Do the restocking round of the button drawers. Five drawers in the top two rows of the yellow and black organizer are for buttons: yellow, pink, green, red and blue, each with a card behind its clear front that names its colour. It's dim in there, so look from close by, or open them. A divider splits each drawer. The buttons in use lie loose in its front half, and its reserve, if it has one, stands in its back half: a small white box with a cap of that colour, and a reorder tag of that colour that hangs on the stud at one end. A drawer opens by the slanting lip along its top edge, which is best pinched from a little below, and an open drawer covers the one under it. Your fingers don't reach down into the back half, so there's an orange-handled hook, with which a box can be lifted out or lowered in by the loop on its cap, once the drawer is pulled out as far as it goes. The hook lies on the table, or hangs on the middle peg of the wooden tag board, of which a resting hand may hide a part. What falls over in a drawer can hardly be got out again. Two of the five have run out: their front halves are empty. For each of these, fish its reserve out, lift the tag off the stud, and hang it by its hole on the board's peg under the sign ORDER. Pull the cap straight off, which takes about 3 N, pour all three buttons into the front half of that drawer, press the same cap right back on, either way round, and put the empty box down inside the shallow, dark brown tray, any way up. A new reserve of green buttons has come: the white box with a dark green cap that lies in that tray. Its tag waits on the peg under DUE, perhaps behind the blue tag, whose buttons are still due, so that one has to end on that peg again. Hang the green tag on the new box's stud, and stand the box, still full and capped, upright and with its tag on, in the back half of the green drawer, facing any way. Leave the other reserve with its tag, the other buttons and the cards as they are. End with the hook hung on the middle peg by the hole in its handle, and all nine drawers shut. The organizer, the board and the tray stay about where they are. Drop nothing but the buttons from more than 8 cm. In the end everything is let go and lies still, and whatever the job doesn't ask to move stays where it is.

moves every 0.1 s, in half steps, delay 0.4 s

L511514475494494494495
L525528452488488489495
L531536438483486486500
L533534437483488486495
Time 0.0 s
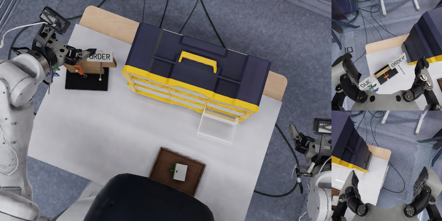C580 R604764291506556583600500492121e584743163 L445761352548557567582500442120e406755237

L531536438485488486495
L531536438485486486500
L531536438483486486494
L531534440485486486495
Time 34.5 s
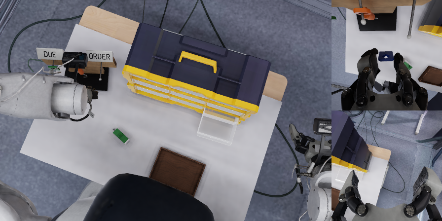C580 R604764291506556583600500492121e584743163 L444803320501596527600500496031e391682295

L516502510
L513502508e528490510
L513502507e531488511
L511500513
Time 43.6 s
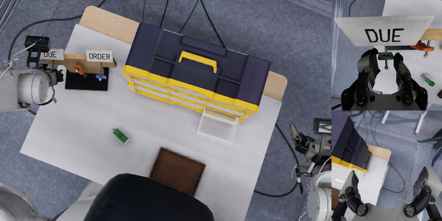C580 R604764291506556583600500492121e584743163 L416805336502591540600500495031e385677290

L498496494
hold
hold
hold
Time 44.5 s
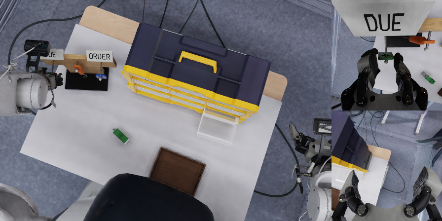C580 R604764291506556583600500492121e584743163 L416805333502591541600500495031e383676288

L500500485
L499500490
L499498496
hold
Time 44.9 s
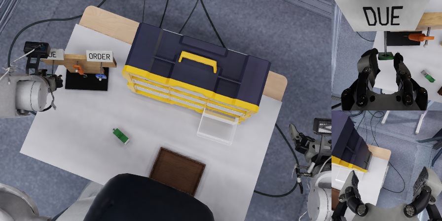C580 R604764291506556583600500492121e584743163 L416804332502591541600500495031e382676288

hold
hold
hold
L500500485
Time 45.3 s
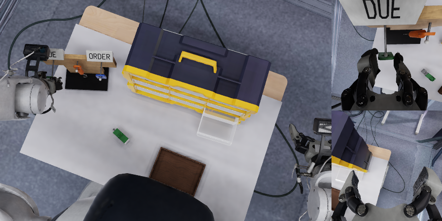C580 R604764291506556583600500492121e584743163 L416804330502591541600500495031e381676287

L497500471
L507508464499494498490
L518516465499488498490
L538530461499480498490
L551540461498472501490
L546536466497480499490
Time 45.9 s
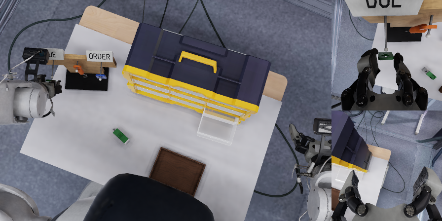C580 R604764291506556583600500492121e584743163 L415804327502591541600501495031e380676286

L547536468497482499490
L546540466498472501490
L545534471499480498490
L545536471499480498490
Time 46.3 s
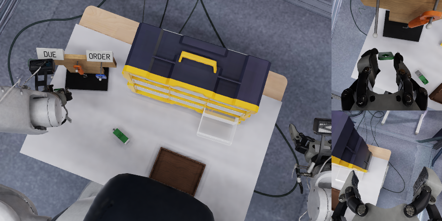C580 R604764291506556583600500492121e584743163 L421808321495591541599500512031e383683289

L547540468498472501490
L546534473497480499490
L546534473499478498490
L547538470500470500490
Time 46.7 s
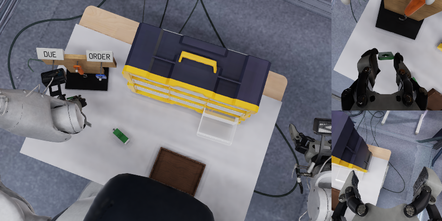C580 R604764291506556583600500492121e584743163 L430816315488591540596500530031e391694295

L545534471499478498490
L544534473500478500490
L543536472500474500490
L546532473499480498490
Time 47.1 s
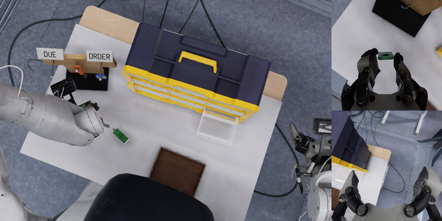C580 R604764291506556583600500492121e584743163 L438822310480591536588500548031e401703297

L529532478500486500490
L522530485500490500490
L516526484500494500490
L512520490500496500490
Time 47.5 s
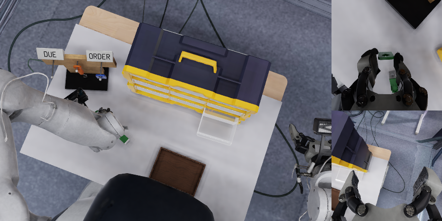C580 R604764291506556583600500492121e584743163 L447829305474591532578500562031e410713298

L509518489498496501490
L510516491499496498490
L510514491
L508514491500496500490
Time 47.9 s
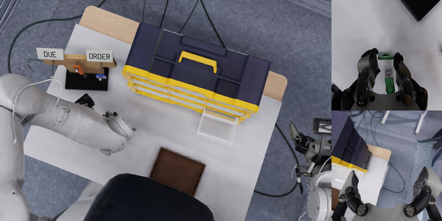C580 R604764291506556583600500492121e584743163 L451834302472591531575500567031e416718296

L510514491
L508512491
L505506494
L503502497
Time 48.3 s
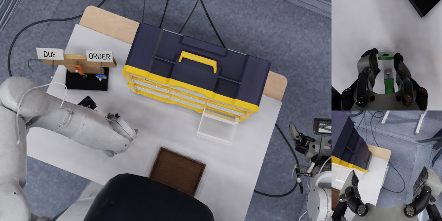C580 R604764291506556583600500492121e584743163 L452837301472591530573500568031e418721296

L503502497
L501502497
L501502496
L503502495
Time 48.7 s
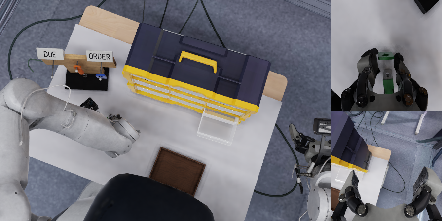C580 R604764291506556583600500492121e584743163 L453838301471591530572500569031e419722295

L503502495
L501502496
L501502496
L501502496
L501502496
L501502496
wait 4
L510500493
L518502484497500499490
L522502483497502497490
L520502483
L521502481499504498490
L521502481
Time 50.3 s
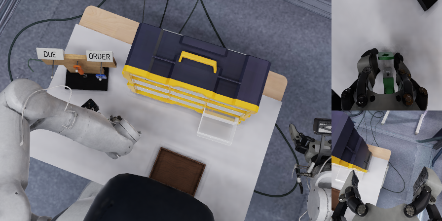C580 R604764291506556583600500492121e584743163 L455839299472591529572500569031e420723295

L512502490
L508500493
L505500496
L508500493
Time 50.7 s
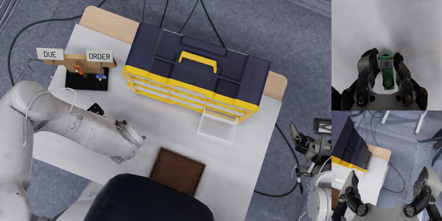C580 R604764291506556583600500492121e584743163 L459839296473592529573500568031e422724294

L508500493
L508500493
L507500496
L503504497
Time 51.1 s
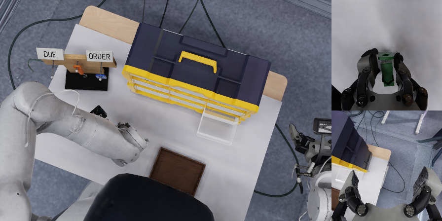C580 R604764291506556583600500492121e584743163 L461839294474592529574500568031e424725294

L502506499
L500504500
hold
hold
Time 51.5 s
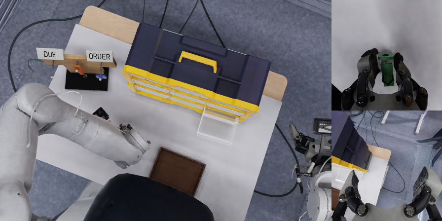C580 R604764291506556583600500492121e584743163 L463839292474592529574500568031e425726293

hold
L497496503
L494492502
L495490504
L497492505
L501494502
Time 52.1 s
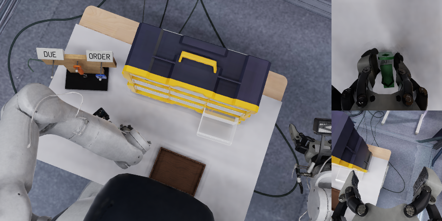C580 R604764291506556583600500492121e584743163 L463840292474592529574500568031e426726293

L504496499
L508498498
L509498495
L509498495
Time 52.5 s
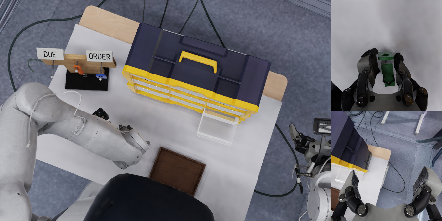C580 R604764291506556583600500492121e584743163 L462839292474592529574500568031e425725293

L506500494e514494504
L505504496e514494504
L501506504
L499504504
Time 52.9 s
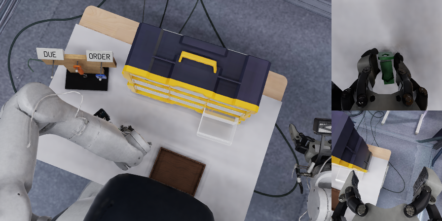C580 R604764291506556583600500492121e584743163 L463838291474592529574500567031e426725293

hold
hold
hold
hold
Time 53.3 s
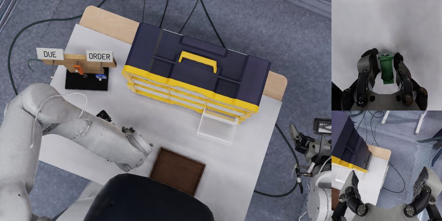C580 R604764291506556583600500492121e584743163 L464839290474592529574500568031e428725293

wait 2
L500500500497500499518
L500500500497500499518
L499498503500500500515
L499498504
L499498504
hold
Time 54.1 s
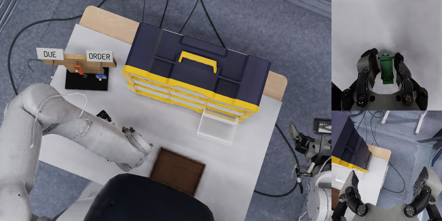C580 R604764291506556583600500492121e584743163 L464840290474592528574500568039e428725293

hold
hold
hold
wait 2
L500470500
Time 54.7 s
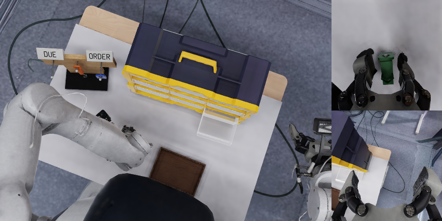C580 R604764291506556583600500492121e584743163 L464840290474592528574500568048e428725294

L500438500
L502426512499508498500
L499430523497514499500
L491434543497522499500e476426531
L486436555497530497500e469416529
L481436565497534499500
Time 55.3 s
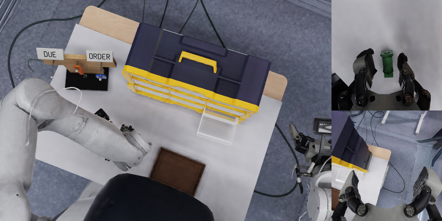C580 R604764291506556583600500492121e584743163 L464832290474592528574501567048e425720296

L481436565496534499500
L481436565495534497500
L479436567495534497500
L479438565496534499500
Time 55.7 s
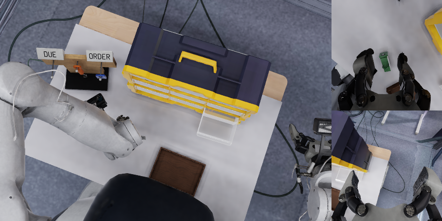C580 R604764291506556583600500492121e584743163 L462819299481594529586501552048e418706301

L479436565497534499500
L478438564497532497500e480406490
L478438564495532497500e494400487
L483462554500522500500
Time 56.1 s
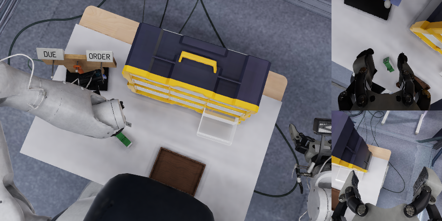C580 R604764291506556583600500492121e584743163 L458806311490595529596502526048e408690302

L491490537503508501500
L494506514498506501500
L499506515500506500500
L497506516500504500500e520486504
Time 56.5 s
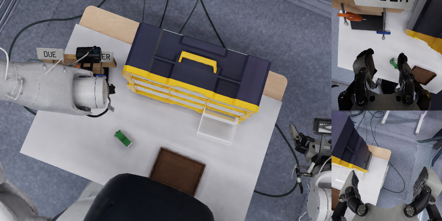C580 R604764291506556583600500492121e584743163 L455795323499596527600500502048e403675300

L498506513498506501500e522486503
L496502514
L499502509
hold
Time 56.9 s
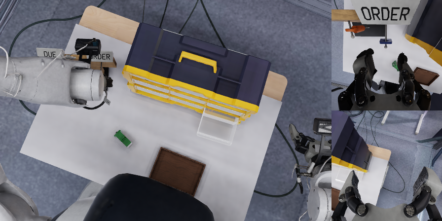C580 R604764291506556583600500492121e584743163 L454795327500596527600501498048e404673299

hold
hold
hold
hold
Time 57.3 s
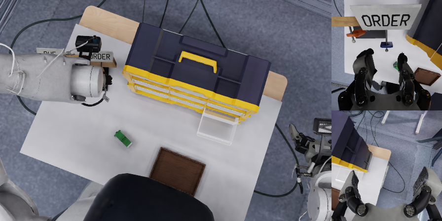C580 R604764291506556583600500492121e584743163 L453796329500597526600501495048e407671300

hold
L501516502
L500528506
L501530508
L502524508501500497500
L502518506
L499514504
L502512506
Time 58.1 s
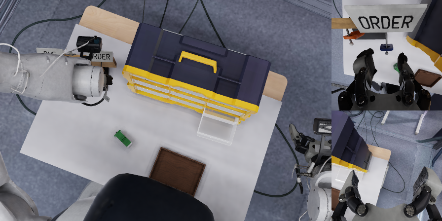C580 R604764291506556583600500492121e584743163 L453799330500597526600501495048e408673301

L504514505
L504514505
L501510504
L501504502500500500460
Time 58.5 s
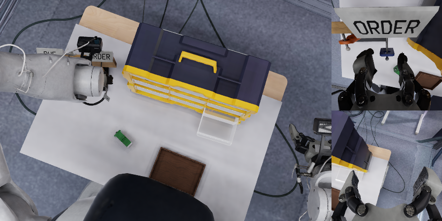C580 R604764291506556583600500492121e584743163 L453803331501597526600500495048e409676302

L503502501500500500460
L503500501500500500465
L502500499500500500469
L502500499500500500469
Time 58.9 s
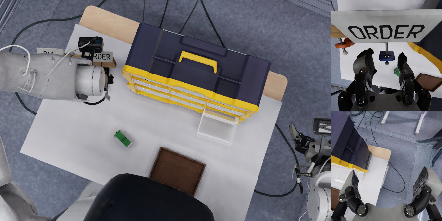C580 R604764291506556583600500492121e584743163 L453805332501596526600500495042e410678302

L502500499500500500469
hold
hold
hold
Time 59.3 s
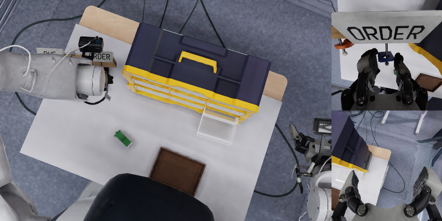C580 R604764291506556583600500492121e584743163 L454805332501597526600500495032e411678302

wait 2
L501494496
L502490493
L503490489
L501494489
L500498487
L500498487
L499498492
L499498496
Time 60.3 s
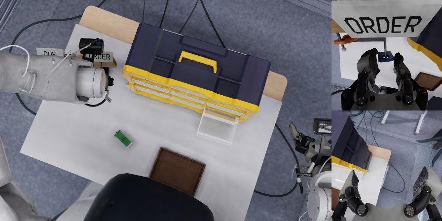C580 R604764291506556583600500492121e584743163 L454805330501597526600500495032e410677302

hold
hold
hold
hold
